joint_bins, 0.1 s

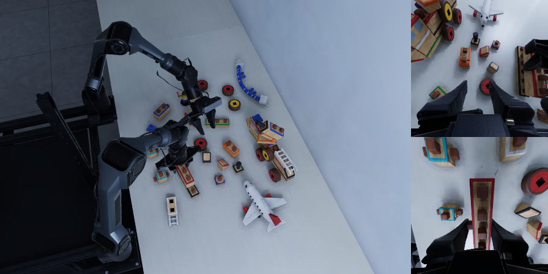R joints 46 111 -66 1 51 -60, 245 -64 52, -1 -1 -100, 98 21 -1, 43. L joints -19 117 -68 -59 38 92, 380 55 83, 19 -59 -78, -92 -39 7, 47. Camera 180 -662 1129, 15 54 -83, 97 -26 0

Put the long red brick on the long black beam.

128 128 128 128 128 127 78 128 128 127 129 129 127 122
